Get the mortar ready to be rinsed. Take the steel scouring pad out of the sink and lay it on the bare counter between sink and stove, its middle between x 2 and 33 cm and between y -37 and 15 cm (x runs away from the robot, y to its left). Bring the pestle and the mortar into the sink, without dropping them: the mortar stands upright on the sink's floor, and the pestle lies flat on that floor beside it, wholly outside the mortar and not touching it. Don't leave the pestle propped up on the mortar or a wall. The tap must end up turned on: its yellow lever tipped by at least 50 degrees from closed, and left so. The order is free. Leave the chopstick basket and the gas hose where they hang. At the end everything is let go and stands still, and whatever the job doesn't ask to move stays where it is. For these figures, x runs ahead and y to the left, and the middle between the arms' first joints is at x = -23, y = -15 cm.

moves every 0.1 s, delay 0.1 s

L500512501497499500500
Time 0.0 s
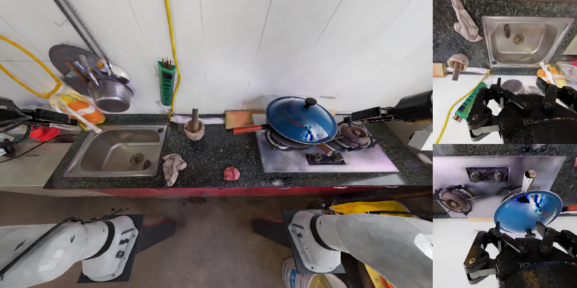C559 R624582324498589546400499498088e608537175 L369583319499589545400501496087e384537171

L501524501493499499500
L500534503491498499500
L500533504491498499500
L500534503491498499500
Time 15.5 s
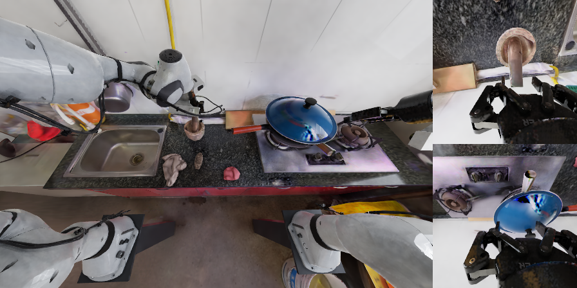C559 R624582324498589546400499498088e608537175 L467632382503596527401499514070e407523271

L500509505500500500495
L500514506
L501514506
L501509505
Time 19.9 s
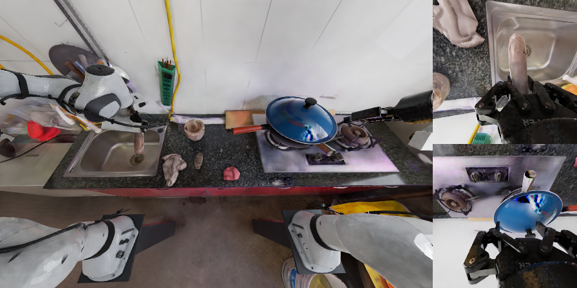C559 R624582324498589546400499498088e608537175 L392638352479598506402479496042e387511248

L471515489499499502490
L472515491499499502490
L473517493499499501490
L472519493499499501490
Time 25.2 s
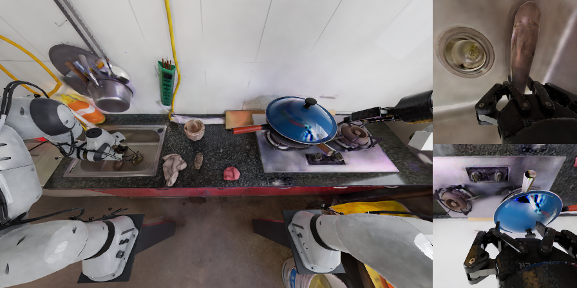C559 R624582324498589546400499498088e608537175 L316715358473595515404474489041e366561305

L498505499
L498505499
L499504500
L499502500
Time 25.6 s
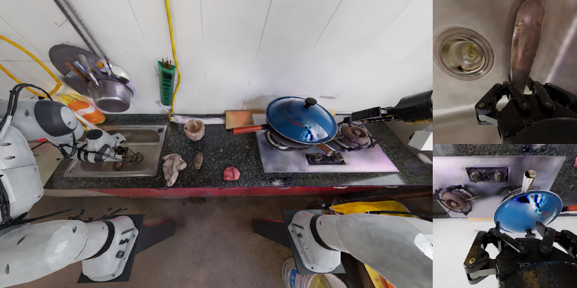C559 R624582324498589546400499498088e608537175 L315717357473595516404474489041e365563306

hold
L500500500500500500519
L500500500500500500519
L500500500500500500519
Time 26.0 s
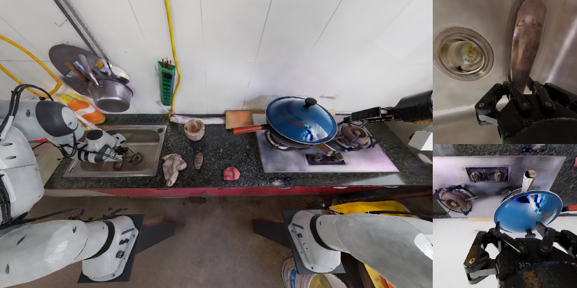C559 R624582324498589546400499498088e608537175 L315717357473595516404474489045e365563306

L500500500500500500512
hold
hold
hold
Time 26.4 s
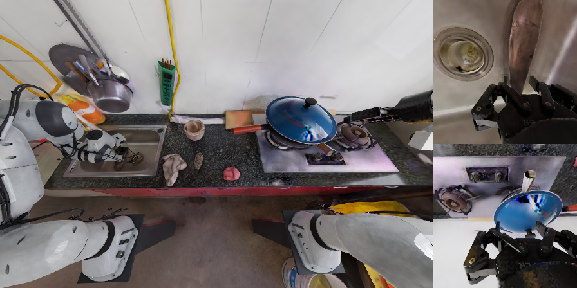C559 R624582324498589546400499498088e608537175 L315717357473595516404474489060e365563305

L505482499
L510464499
L521449494499501498500
L528449489497502497500
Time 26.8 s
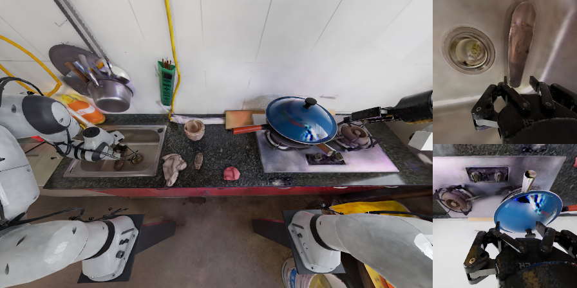C559 R624582324498589546400499498088e608537175 L318708358473595517404475489060e367555302

L534456483496503495500
L536460482495504494500
L538461481495504493500
L537459482495504493500
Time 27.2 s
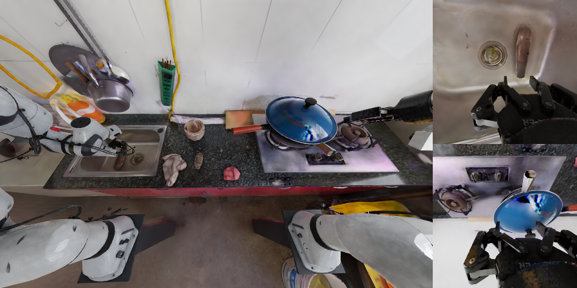C559 R624582324498589546400499498088e608537175 L332689352481597513402481495060e369535288

L538460482495504493500
L540461483495504493500
L540465487496503493500
L540467490496502494500
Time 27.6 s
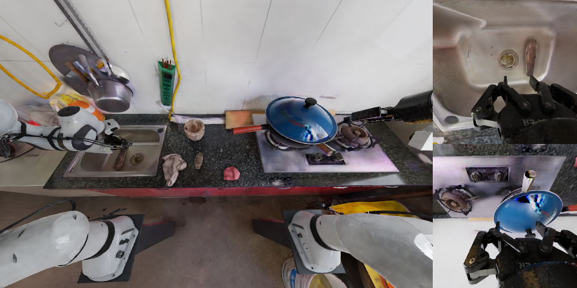C559 R624582324498589546400499498088e608537175 L348673346490599507400490501060e370521270

L535474493497501495500
L532478496497500496500
L529482498498500496500
L530482499498500497500
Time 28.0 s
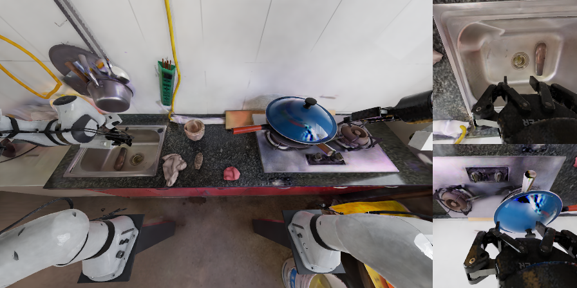C559 R624582324498589546400499498088e608537175 L362662344497600503400497502060e377515260

L532483501499500497495
L533484502499499497495
L533486504499499497500
L532487505499499498500
